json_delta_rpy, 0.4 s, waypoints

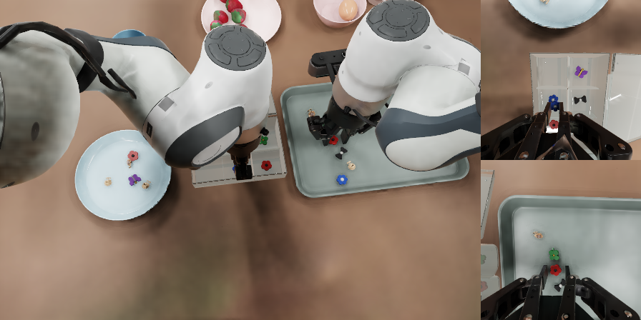R 416 -152 19, 0 0 -100, 3 -100 0, 35. L 385 45 39, 0 -1 -100, 100 -1 0, 18. Camera 110 74 750, 36 -4 -93, -13 -99 -1

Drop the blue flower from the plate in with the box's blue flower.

{"right": {"position": {"x": 0.1, "y": -0.1, "z": 0.0}}, "left": {"position": {"x": -2.5, "y": 3.3, "z": 1.3}, "rotation": {"roll": 0.3, "pitch": 0.1, "yaw": 0.1}, "grip": 0.01}}
